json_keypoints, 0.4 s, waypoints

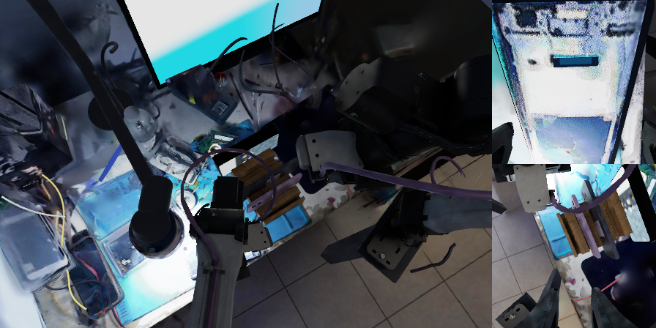R 194 -204 271, 29 26 -92, 76 -65 6, 22. L 266 -5 28, 3 9 -100, -86 50 2, 89. Camera 184 12 762, 23 -26 -94, -75 -66 0
{"right": {"points": [158.7, -234.5, 381.7, 177.7, -190.1, 269.8, 209.5, -217.1, 272.3]}, "left": {"points": [262.1, -16.1, 147.8, 218.7, 22.3, 29.4, 312.9, -32.5, 27.3]}}

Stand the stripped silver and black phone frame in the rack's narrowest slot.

{"right": {"points": [159.3, -234.2, 381.4, 177.9, -189.8, 269.5, 209.9, -217.0, 272.0]}, "left": {"points": [264.1, -15.0, 133.3, 220.8, 22.6, 14.5, 315.6, -32.3, 13.1]}}
